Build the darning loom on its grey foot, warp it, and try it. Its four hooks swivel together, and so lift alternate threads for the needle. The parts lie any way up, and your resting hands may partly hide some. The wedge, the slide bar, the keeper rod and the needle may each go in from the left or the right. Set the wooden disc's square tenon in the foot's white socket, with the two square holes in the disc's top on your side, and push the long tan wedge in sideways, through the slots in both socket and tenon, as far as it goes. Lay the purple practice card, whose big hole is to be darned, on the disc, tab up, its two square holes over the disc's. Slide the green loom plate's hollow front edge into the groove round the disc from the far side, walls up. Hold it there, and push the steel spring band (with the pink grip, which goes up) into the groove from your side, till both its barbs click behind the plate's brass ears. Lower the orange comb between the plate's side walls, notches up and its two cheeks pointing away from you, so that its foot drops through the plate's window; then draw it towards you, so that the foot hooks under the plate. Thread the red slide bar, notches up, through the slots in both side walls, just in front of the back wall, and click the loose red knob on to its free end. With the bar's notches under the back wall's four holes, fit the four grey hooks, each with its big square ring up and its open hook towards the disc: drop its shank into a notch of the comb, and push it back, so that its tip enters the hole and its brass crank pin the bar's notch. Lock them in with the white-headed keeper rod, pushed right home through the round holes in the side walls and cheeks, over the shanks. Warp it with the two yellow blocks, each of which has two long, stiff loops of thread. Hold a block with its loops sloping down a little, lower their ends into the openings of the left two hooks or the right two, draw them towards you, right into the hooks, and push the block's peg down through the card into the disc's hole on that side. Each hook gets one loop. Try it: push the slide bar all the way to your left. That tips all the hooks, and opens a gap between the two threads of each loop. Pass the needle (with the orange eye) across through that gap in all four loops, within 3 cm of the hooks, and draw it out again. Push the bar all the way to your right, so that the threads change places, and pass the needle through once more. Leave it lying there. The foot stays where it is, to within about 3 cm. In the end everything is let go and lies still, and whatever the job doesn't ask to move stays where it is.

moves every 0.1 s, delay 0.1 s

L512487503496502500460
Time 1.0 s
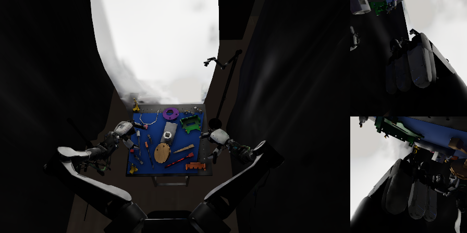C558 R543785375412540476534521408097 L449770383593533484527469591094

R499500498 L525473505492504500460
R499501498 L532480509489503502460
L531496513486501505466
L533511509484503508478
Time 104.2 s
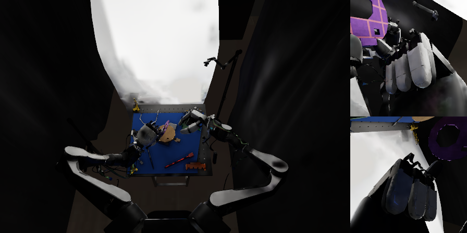C558 R508751387402494482519474405041 L479757382580558514552421532020

R508509496511486495500 L498507502510507515490
R509511495511485494500 L497507503509506515490
R511512494511485493500 L498507502509506515490
R512513494511484493500 L499507502510506516490
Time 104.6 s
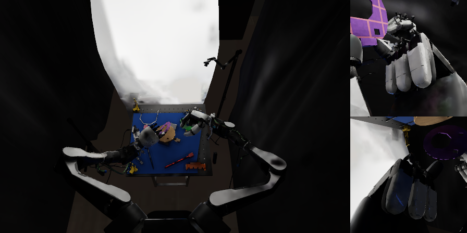C558 R512754385407507463536487408041 L479760382568571515570430515020

R513514492510484494500 L500508502510506515490
R515515492509484493500 L500508502509507515490
R509510494504490496500 L500508502509507515490
R502504499501497499500 L499507503510506515490
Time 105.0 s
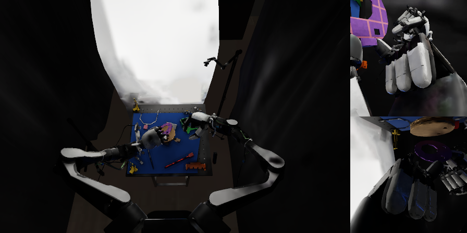C558 R517759382417520447553493415041 L480764382554582520584445498020

R499502499 L500508502510506515490
R499501499 L501508502509506515490
L501508502509506515490
L501507502509506515490
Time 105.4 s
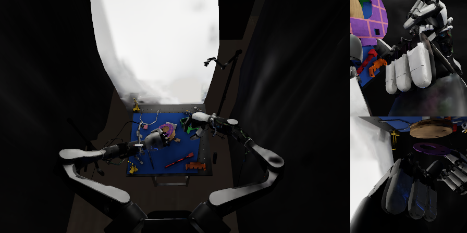C558 R517759383417520447553494415041 L480767382538588527592465483020

L501507502509506514490
L501506502508506513490
L501504501506504509490
L501504502507504509490
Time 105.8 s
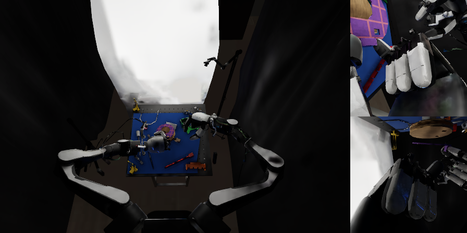C558 R517759382417520447553494415041 L480770382525590535595484473020

L502506500507505511490
L502505500506505509490
L502501500503502504490
L502499500
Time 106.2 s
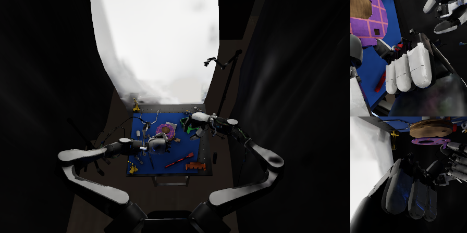C558 R517759382417520447553494415041 L480772382517590541594497467020

L502499500
L502499499
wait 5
L499503501501501500490
L498506502
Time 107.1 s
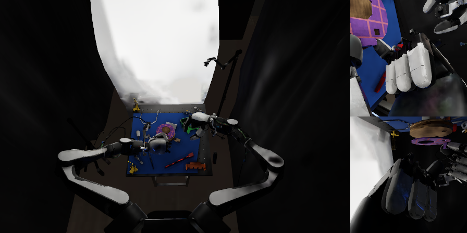C558 R517759382417520447553494415041 L481772382517589541594498467020

L497509503500501499490
L498506502
L498506501
L499506500
